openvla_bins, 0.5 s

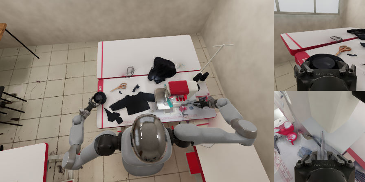R 587 131 1311, -40 8 91, 56 -77 31, 26. L -388 62 1309, 44 -70 56, 89 41 -19, 81. Camera 1285, -2 -39 -92

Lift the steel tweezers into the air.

128 129 130 129 127 128 0 128 128 128 128 128 128 206
